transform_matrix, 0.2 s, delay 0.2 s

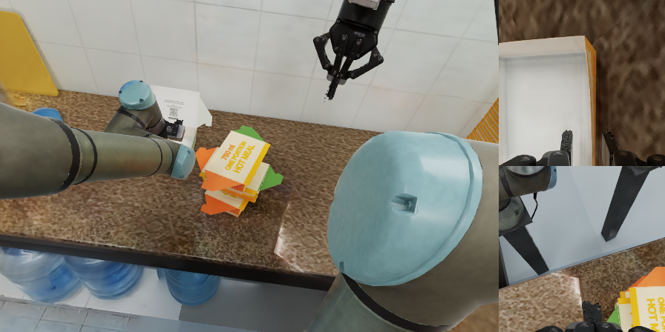R 445 -230 452, -34 21 -92, 47 88 3, 0. L 681 149 40, 33 -6 -94, -92 18 -34, 26. Camera -25 -14 772, 66 -11 -75, -7 -99 9
right matrix: -0.814 0.472 -0.338 0.445 0.425 0.881 0.208 -0.230 0.396 0.025 -0.918 0.452; gripper: 0.000
left matrix: -0.193 -0.924 0.329 0.681 -0.981 0.182 -0.063 0.149 -0.002 -0.335 -0.942 0.040; gripper: 0.026

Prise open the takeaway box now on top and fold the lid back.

right matrix: -0.814 0.472 -0.339 0.445 0.425 0.881 0.208 -0.230 0.397 0.025 -0.918 0.452
left matrix: -0.193 -0.925 0.328 0.663 -0.981 0.182 -0.065 0.152 0.000 -0.335 -0.942 0.112; gripper: 0.000
